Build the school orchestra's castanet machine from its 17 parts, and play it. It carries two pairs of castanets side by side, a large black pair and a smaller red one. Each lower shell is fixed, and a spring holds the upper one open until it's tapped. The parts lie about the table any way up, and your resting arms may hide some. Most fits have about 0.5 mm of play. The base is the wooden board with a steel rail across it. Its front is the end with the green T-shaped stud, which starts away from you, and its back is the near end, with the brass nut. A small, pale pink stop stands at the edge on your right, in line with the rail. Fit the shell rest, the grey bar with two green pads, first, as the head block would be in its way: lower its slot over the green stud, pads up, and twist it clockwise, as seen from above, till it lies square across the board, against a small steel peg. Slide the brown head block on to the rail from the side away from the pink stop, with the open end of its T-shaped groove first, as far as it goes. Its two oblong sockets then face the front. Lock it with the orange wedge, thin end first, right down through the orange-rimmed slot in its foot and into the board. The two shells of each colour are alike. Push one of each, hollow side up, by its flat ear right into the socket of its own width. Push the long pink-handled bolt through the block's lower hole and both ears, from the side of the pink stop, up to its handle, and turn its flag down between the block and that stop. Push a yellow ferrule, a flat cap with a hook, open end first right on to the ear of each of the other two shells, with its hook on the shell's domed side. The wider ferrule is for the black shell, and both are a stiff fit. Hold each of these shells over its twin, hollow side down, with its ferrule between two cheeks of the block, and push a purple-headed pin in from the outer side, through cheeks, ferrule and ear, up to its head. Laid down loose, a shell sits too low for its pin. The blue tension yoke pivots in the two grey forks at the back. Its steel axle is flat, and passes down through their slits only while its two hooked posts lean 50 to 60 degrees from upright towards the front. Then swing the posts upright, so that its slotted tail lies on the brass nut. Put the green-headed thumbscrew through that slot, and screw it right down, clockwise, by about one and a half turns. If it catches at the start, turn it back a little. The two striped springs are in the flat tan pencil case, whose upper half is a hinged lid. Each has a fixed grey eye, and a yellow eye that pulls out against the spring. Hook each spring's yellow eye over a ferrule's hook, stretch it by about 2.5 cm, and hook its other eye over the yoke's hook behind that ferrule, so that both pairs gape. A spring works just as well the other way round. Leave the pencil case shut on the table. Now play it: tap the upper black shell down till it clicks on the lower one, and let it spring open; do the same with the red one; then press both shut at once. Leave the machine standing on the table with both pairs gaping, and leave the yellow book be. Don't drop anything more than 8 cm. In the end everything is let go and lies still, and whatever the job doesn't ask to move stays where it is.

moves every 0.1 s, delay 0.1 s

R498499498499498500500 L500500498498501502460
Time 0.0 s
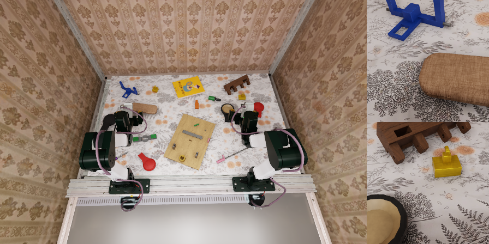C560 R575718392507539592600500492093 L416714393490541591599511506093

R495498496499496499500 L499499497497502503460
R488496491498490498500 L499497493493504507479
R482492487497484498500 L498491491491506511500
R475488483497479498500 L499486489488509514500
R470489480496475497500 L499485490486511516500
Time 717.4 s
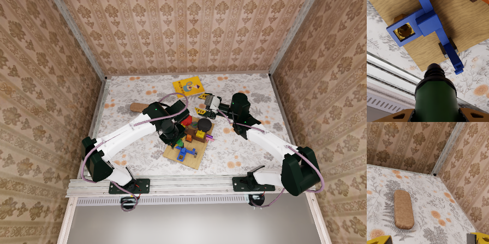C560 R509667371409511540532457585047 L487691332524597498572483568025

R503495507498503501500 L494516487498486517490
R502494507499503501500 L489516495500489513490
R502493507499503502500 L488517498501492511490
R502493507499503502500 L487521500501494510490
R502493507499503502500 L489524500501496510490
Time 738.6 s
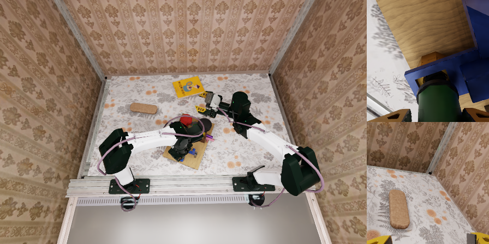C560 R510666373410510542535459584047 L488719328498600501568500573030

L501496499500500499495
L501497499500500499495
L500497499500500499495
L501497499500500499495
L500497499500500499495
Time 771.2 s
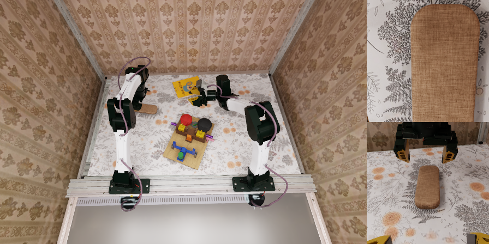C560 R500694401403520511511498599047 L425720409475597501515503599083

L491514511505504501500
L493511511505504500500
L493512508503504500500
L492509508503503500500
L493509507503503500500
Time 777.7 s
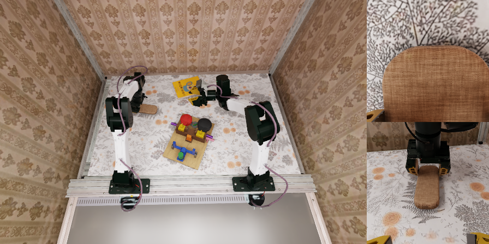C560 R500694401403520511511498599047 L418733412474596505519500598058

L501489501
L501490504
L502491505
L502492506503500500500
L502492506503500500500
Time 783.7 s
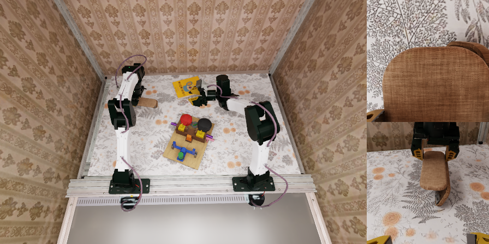C560 R500694401403520511511498599047 L419721416473596503519503598058

hold
L500502498
L500502499
L500502499
L500502499
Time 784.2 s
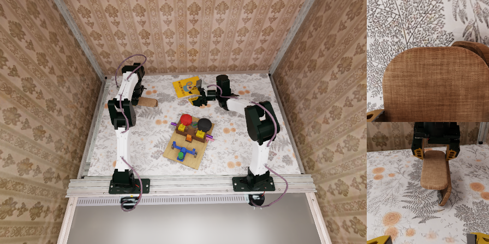C560 R500694401403520511511498599047 L419720416473596503519502598058

L500503497
L500504497
L500504497
L500504497
L500504496
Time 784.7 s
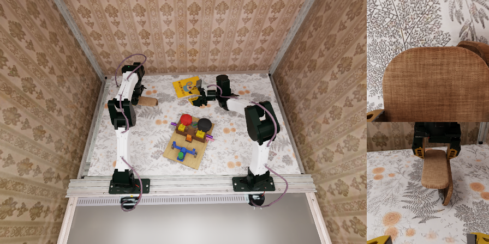C560 R500694401403520511511498599047 L419720417473596504519501598058

L499505496
L499505496
L499505496
L499505496
L499505496
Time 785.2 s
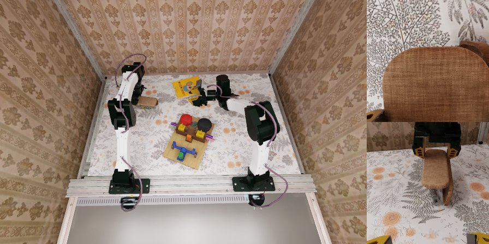C560 R500694401403520511511498599047 L419720417473596504519501598058

L499505496
L499505496
L500505496
L499505496
L499505496
L499505496
L499505496
L499505496
L500505496
L500505496
L500504496
L499504496
L500504497
L500504497
L499504497
L499504497
L500504497
L500504497
L500504497
L500504497
L500504497
L500504497498500500516
L500504497498500500516
L500504497498500500510
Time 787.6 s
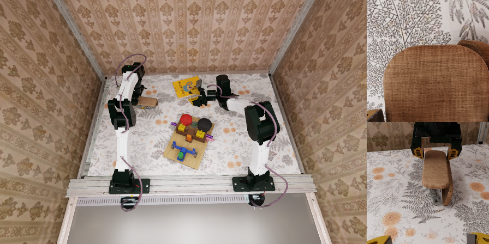C560 R500694401403520511511498599047 L419720416473596504519501598068

L500504497
L500504497
L500503498
L500503498
L500502499
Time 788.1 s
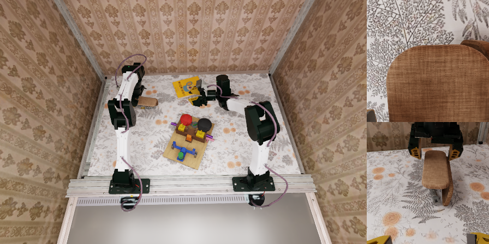C560 R500694401403520511511498599047 L419720416473596503519502598073

L500503500
L500502500
L500502500
L500502500
L500502500
L500502500
L500502500
L500502500
L500502500
L500502500
L500502500
L500502500500500500495
L500502500500500500495
L500502500500500500492
L500500502501500500492
L500500502501500500492
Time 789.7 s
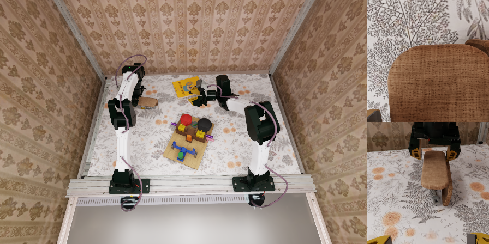C560 R500694401403520511511498599047 L419721415473596502519504598065

L500500502501500500492
L500500502501500500492
L500500502501500500492
L500500502501500500495
L500500502501500500495
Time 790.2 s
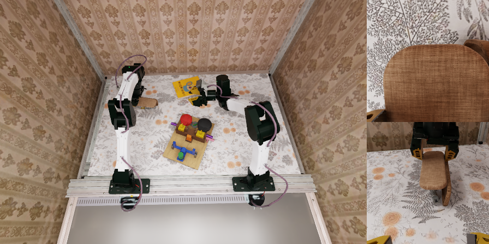C560 R500694401403520511511498599047 L419721415473596502519504598058

L500500502501500500506
hold
hold
hold
hold
hold
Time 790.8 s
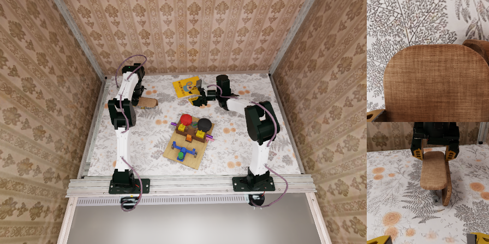C560 R500694401403520511511498599047 L419721416473596502519503598058

L500497500
L500495500
L500491500502500500500
L500487500
L500482500504500500500
L500478500505500500500
L500476500505500500500
L500475501505500500500
L500475502506500500500
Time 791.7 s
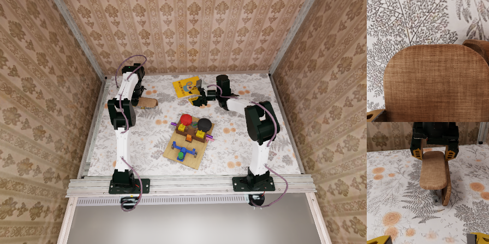C560 R500694401403520511511498599047 L419721415473596502519503598058

L500475502506500500500
L500475502506500499500
L500476503506500499500
L500477504506500500500
L500477504506500500500
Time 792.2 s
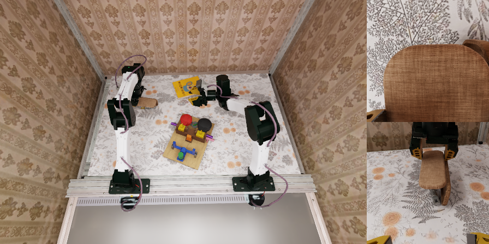C560 R500694401403520511511498599047 L419720415473596502519503598058

L500477504506500500500
L500477504506500500500
L500477504506500500500
L500478504505500500500
L500483503504500500500
L500490502
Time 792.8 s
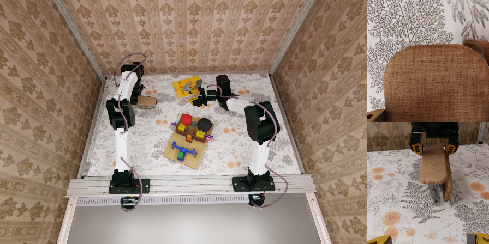C560 R500694401403520511511498599047 L419716416473596506519499598058

L500495500
L500496500
L500496500
L501496500
L500496500
L500496500
L501496500
L500496500
L500496500
L500496500
L500495497
L499494494501500499500
L497493487502500498500
L496494481503499497500
L495497478504499497500
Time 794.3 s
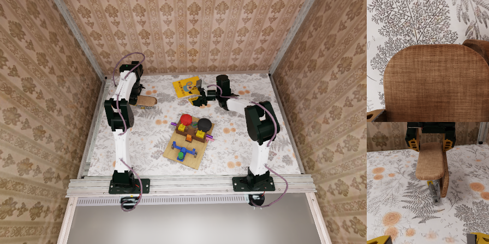C560 R500694401403520511511498599047 L418714412473596506519499598058

L495499478505500497500
L494504476504500497500
L492506475503500497500
L492508475502500497500
L493509474502500497500
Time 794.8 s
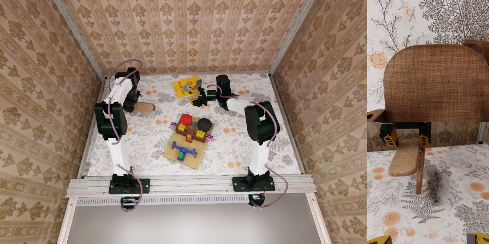C560 R500694401403520511511498599047 L416712398473596507518498598058

L494510476501501497500
L495511478
L497510489
L498511490499501498500
L498512491
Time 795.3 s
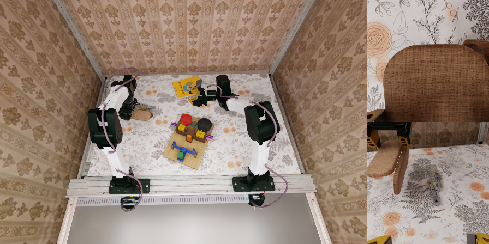C560 R500694401403520511511498599047 L414713388472596508518497598058

L498512489498501498500
L498512489498501498500
L498511492
L499511494
L499513497
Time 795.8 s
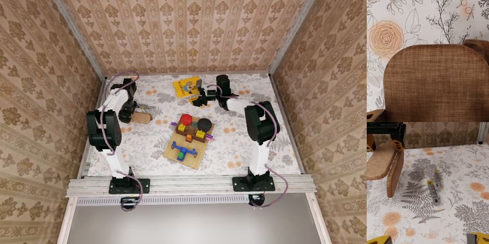C560 R500694401403520511511498599047 L413715384472596507519499598058

L500514501
L500513501
L501514501
L501515501498501498500
L501516500497501498500
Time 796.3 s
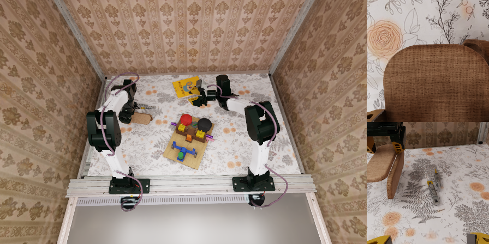C560 R500694401403520511511498599047 L413716384472596508519497598058

L501516500497501498500
L501516499497501498500
L501516499497501498500
L501516499496501498500
L501516498496501498500
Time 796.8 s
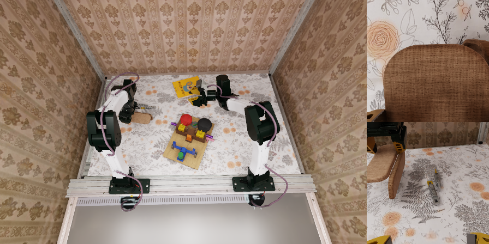C560 R500694401403520511511498599047 L413716385472596509519496598058

L501516498496501498500
L501516498496501498500
L501516498496501498500
L501516498496501498500
L501516498496501498500
L501514498496500498500
L501510498497500498500
L502506499
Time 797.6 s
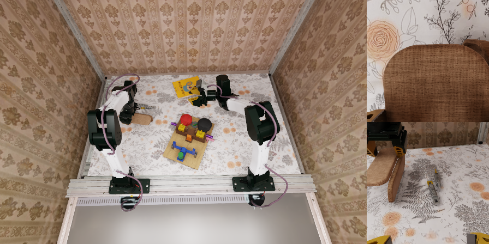C560 R500694401403520511511498599047 L413719384473596507520498598058

L502505499
L502505499
L502505499
L502505499
L501505499
L500504499
L500502499
hold
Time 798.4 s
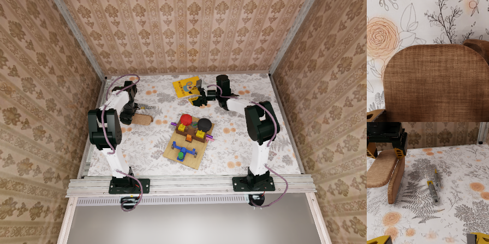C560 R500694401403520511511498599047 L414720384474596506520499598058

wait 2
L500502500
L500503501
L500504503
L500504505
L501503508
L502501511
L503501513
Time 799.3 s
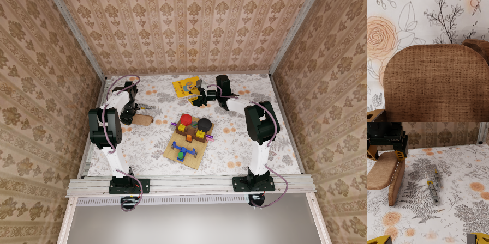C560 R500694401403520511511498599047 L414721385474596505519500598058

L504502514
L504503513
L504504512
L503505511
L503505510
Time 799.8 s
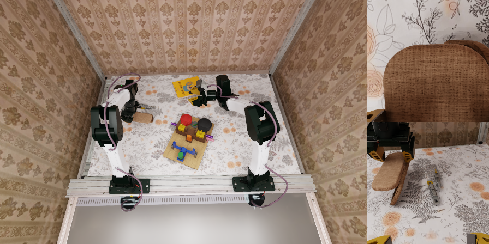C560 R500694401403520511511498599047 L414722390475596507520498598058

L503506509
L504506508
L504505509
L504502511
L505501512
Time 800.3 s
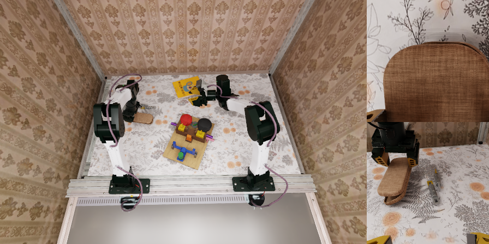C560 R500694401403520511511498599047 L414727392474597504519501598058

L505502512
L505502512503499500500
L506503513503499500500
L506503512503499500500
L506504512503499500500
